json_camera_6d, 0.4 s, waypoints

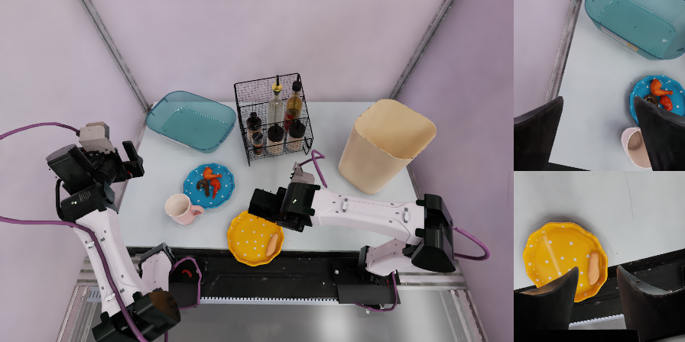R 88 139 737, 11 2 99, 95 30 -11, 46. L -380 -28 700, -12 -54 83, 99 -14 5, 85. Camera 849, -3 -51 -86
{"right": {"position": [0.088, 0.139, 0.737], "rotation": [0.304, -0.953, -0.012, 0.946, 0.304, -0.112], "gripper": 0.046}, "left": {"position": [-0.380, -0.028, 0.700], "rotation": [-0.088, -0.828, -0.554, 0.989, -0.139, 0.050], "gripper": 0.085}}

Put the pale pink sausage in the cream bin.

{"right": {"position": [0.048, 0.206, 0.763], "rotation": [0.290, -0.955, 0.057, 0.940, 0.274, -0.202], "gripper": 0.046}, "left": {"position": [-0.380, -0.028, 0.700], "rotation": [-0.088, -0.828, -0.554, 0.989, -0.139, 0.051], "gripper": 0.086}}
